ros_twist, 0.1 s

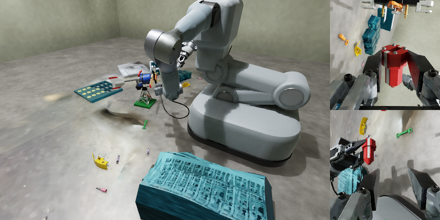R 251 -34 336, 11 78 -62, 24 -62 -74, 37. L 265 103 297, 57 -79 -23, 33 -3 94, 30. Camera -277 1069 770, 41 -73 -54, -87 -49 1

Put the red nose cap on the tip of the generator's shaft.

right_twist: {linear: {x: 0.000, y: 0.000, z: 0.000}, angular: {x: 0.00, y: 0.00, z: 0.00}}
right_gripper: {position: 0.036}
left_twist: {linear: {x: 0.029, y: -0.080, z: -0.019}, angular: {x: -0.15, y: -0.11, z: 0.04}}
left_gripper: {position: 0.000}
